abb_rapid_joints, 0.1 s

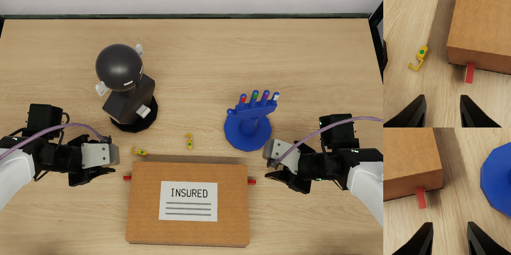R joints 2 79 38 -34 -36 -68, 248 -201 73, 20 59 -78, 96 -27 5, 32. L joints -3 85 44 -35 38 74, 262 185 76, 14 -62 -78, -99 -14 -7, 33. Camera 6 -1 871, 40 -1 -92, -1 -100 1
T_ROB_R: MoveAbsJ [1.9,78.6,38.0,-33.9,-36.0,-68.2], vmax, fine, tool0;
T_ROB_R: g_MoveTo 31.9;
T_ROB_L: MoveAbsJ [-3.3,85.3,44.3,-35.4,37.6,73.9], vmax, fine, tool0;
T_ROB_L: g_MoveTo 32.7;

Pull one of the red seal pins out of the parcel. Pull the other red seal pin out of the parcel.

T_ROB_R: MoveAbsJ [4.0,80.2,40.7,-40.9,-36.2,-73.8], vmax, fine, tool0;
T_ROB_L: MoveAbsJ [-4.9,86.9,47.1,-42.4,37.0,78.9], vmax, fine, tool0;
T_ROB_L: g_MoveTo 32.3;
